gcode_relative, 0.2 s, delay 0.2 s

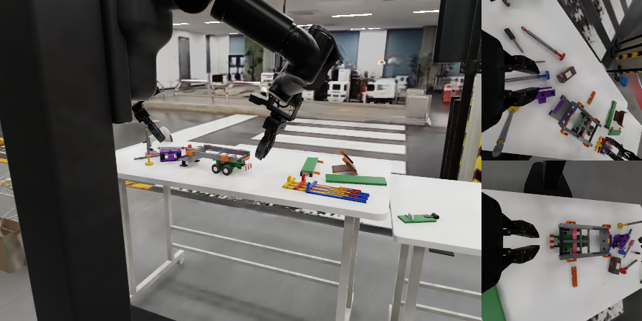R 447 -219 85, 5 41 -91, 99 -13 0, 20. L 527 281 91, 28 -50 -82, -83 -55 5, 37. Camera -728 -628 412, 89 37 -27, 39 -92 0

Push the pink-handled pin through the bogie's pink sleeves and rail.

T1 G91 G1 X0.0 Y0.0 Z0.0 A0.0 B0.0 C0.0 S19.8
T2 G91 G1 X0.2 Y27.5 Z-2.9 A2.5 B0.5 C3.6 S37.6
